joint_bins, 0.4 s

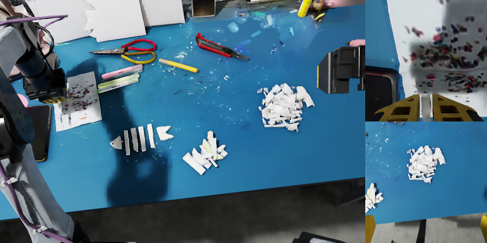R joints -13 77 98 -83 -7 -11, 277 -273 316, 47 2 -89, 1 -100 -2, 93. L joints 18 126 99 -63 0 3, 398 364 45, -1 0 -100, 26 -97 0, 7. Camera 0 -5 719, 44 4 -90, 2 -100 -3

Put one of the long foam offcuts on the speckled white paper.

128 128 128 128 128 128 255 128 127 129 127 129 128 52
